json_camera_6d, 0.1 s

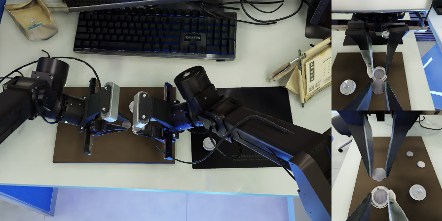R -53 37 837, -81 22 54, 2 -92 39, 24. L -97 29 818, 84 23 49, -2 91 -40, 18. Camera 861, -3 -39 -92
{"right": {"position": [-0.053, 0.037, 0.837], "rotation": [-0.585, -0.329, -0.741, 0.016, -0.919, 0.395], "gripper": 0.024}, "left": {"position": [-0.097, 0.029, 0.818], "rotation": [0.540, -0.330, -0.774, -0.019, 0.915, -0.403], "gripper": 0.018}}

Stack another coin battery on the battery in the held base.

{"right": {"position": [-0.053, 0.037, 0.837], "rotation": [-0.586, -0.328, -0.741, 0.017, -0.919, 0.394], "gripper": 0.013}, "left": {"position": [-0.093, 0.029, 0.818], "rotation": [0.538, -0.327, -0.777, -0.022, 0.916, -0.401], "gripper": 0.011}}
